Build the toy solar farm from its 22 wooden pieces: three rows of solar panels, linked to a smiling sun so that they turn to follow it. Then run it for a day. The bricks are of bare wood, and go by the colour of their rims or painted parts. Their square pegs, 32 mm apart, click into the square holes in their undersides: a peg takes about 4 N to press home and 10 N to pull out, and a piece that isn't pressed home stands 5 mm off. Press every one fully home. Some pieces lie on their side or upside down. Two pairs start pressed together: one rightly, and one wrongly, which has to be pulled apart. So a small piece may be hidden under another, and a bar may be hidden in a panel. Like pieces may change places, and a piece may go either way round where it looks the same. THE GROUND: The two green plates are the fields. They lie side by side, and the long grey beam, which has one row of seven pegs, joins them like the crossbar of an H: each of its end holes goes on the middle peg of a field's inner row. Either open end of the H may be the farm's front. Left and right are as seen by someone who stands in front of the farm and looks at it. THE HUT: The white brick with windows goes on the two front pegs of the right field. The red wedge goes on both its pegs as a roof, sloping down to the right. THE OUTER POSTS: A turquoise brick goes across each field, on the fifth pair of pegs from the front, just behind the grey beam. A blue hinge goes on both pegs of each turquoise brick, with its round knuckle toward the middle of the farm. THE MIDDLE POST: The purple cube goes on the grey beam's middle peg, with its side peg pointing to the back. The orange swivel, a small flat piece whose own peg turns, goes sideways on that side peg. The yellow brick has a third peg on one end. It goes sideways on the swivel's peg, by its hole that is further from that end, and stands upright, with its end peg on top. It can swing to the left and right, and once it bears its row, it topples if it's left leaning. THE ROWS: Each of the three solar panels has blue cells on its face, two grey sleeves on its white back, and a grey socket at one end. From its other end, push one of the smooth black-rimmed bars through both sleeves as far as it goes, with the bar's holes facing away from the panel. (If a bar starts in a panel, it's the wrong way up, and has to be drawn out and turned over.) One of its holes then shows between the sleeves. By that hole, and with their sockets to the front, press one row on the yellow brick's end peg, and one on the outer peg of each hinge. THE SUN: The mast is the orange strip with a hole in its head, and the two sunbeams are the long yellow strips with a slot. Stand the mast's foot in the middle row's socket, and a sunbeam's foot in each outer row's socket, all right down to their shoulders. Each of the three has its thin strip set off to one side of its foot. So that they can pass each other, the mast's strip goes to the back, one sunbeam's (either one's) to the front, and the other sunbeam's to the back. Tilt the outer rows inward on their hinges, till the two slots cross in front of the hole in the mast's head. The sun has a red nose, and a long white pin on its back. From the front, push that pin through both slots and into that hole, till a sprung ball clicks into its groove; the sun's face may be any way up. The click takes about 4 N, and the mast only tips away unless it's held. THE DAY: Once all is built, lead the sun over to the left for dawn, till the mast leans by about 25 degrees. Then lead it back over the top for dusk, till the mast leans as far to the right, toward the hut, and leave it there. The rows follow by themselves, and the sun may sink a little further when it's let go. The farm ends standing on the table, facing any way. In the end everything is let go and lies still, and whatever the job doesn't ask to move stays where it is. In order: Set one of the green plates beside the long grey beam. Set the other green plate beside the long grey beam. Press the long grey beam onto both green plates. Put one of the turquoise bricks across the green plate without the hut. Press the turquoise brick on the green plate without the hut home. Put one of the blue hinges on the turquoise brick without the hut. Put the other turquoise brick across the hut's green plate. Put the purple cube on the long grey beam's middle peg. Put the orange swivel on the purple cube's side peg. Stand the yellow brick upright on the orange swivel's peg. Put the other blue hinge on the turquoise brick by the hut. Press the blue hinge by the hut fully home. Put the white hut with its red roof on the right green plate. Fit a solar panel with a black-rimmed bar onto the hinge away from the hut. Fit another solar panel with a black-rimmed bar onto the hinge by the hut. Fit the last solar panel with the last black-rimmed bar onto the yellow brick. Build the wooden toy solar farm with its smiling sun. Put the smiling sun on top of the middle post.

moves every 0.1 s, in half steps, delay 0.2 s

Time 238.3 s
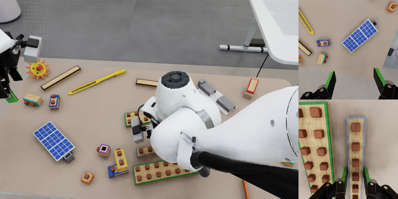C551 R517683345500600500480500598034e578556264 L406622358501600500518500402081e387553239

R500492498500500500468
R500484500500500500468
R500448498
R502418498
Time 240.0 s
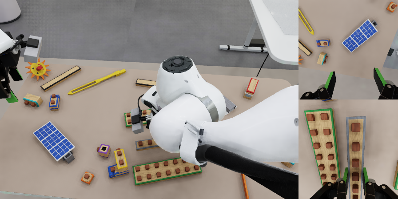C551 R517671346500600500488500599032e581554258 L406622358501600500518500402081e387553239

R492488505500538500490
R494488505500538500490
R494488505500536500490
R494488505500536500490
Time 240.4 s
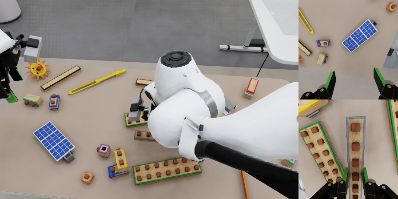C551 R516668347500600500517500599032e581554258 L406622358501600500518500402081e387553239

R492488505500536500490
R492488505500536500490
R492488505498536500490
R494488505498536500490
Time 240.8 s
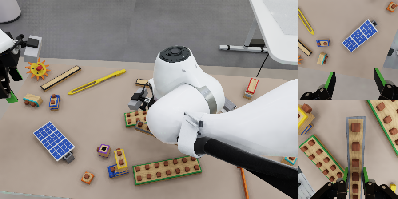C551 R515665348500600501543500590032e581554258 L406622358501600500518500402081e387553239

R493490507500536500490
R493490507500536498490
R493490507500536498490
R493488507500536500490
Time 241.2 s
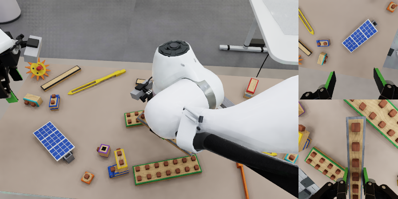C551 R514663348499600500566500575032e581554259 L406622358501600500518500402081e387553239

R493490507500536500490
R494490505498536500490
R493488507498536500490
R493490507500538500490
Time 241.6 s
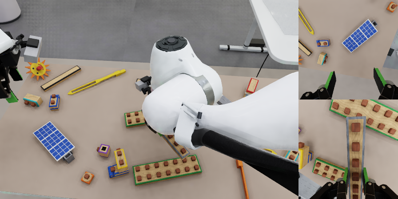C551 R513660350500600500584500554032e580554259 L406622358501600500518500402081e387553239

R493490507500538500490
R493490507500536498490
R493500507500522498490
R491510507500510500490
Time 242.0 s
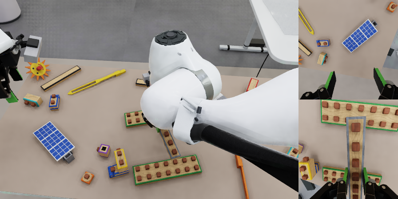C551 R512658351499600500596500528032e580554260 L406622358501600500518500402081e387553239

R493518507500508500490
R493514507500508500490
R496508504
R496502504
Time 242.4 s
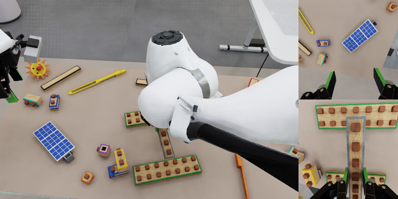C551 R511659351500600500598500519032e579555261 L406622358501600500518500402081e387553239

hold
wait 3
R498524504498500500490
R498546504494498501490
R498558504
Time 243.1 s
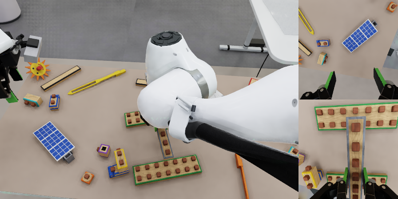C551 R510660352500600500598500517032e578555262 L406622358501600500518500402081e387553239

R498548502
R500524500
R500522500
R500522500
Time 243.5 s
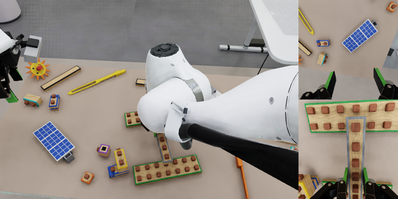C551 R510670352500600497598501518032e576557267 L406622358501600500518500402081e387553239

R500522500
R500512500
R500506500
R500508500
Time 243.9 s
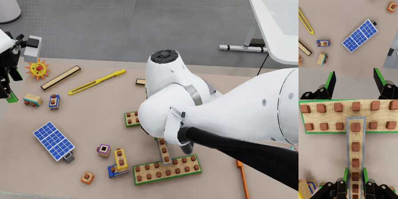C551 R510675352500600497598501518032e575558268 L406622358501600500518500402081e387553239

R500508500
R500506502
R500506500
R500506500
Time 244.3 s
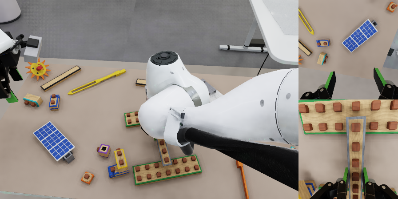C551 R510676352500600497598501518032e575558269 L406622358501600500518500402081e387553239

R502504498502500500490
R502500500
R502500500502498500490
R500500502502500500490
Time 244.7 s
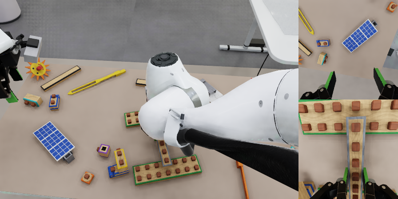C551 R510677352500600498598500518032e575558269 L406622358501600500518500402081e387553239

R498500502
R498500500500504500490
R498500498
R500498498502500502490
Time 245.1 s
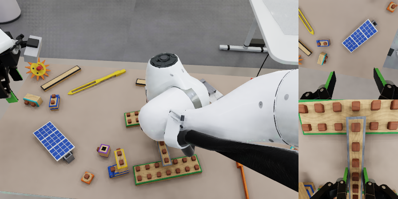C551 R510677353500600498598500518032e575558269 L406622358501600500518500402081e387553239

hold
R500502498
R500504498
R500504498
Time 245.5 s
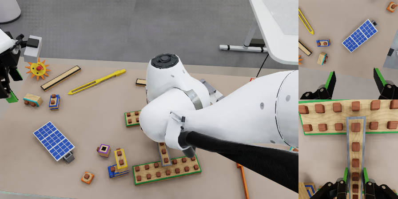C551 R510676353500600500599500517032e575558268 L406622358501600500518500402081e387553239

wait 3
R500506500
R500510500
R500512500
R500512500
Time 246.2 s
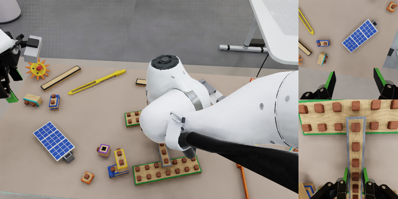C551 R510677352500600500598501517032e575558268 L406622358501600500518500402081e387553239

R500514500
R500518500
R500516500
R500512500
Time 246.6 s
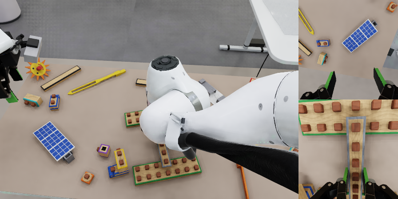C551 R510678352499600500598501517032e575558269 L406622358501600500518500402081e387553239

R500504500
R500502500
R500502500500498500517
R500500500500498500517
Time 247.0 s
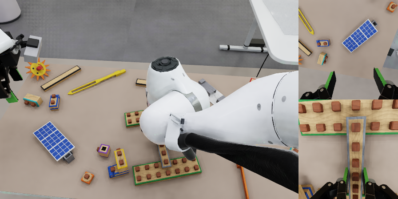C551 R510679352499600500598501517032e575558269 L406622358501600500518500402081e387553239

R500500500500500500517
R500500500500500500510
hold
hold
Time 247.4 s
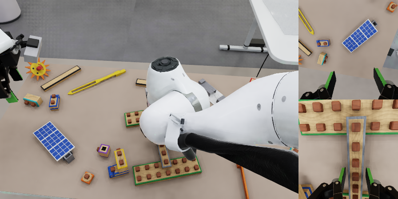C551 R510679352499600500598501518048e575558269 L406622358501600500518500402081e387553239

hold
R500494502 L495514507499504486500
R500488502 L487528515497506468500
R502474500 L480538522496506460500
R502462498 L484536522498506462500
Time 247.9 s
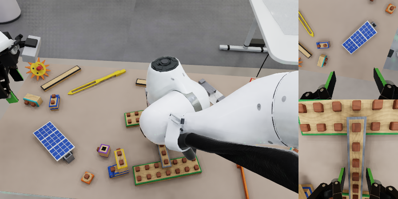C551 R510678353499600500598501518049e575558269 L406623359508600499516498401081e386553240

R502450498 L492530519500502462500
R500446498 L486532520502500462500
R502468498 L482536522504498461500
R500492498 L486536524506494463500
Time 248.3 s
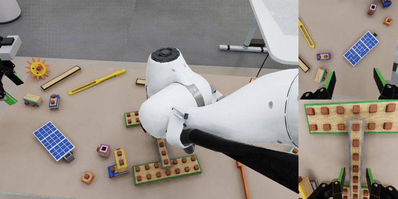C551 R510670353499600500598501518049e577557266 L402630363536593498513493401081e383552245

R500506498 L484536524508490463500
L484536522510488465500
L484538524511486467500
L485538526511484469500
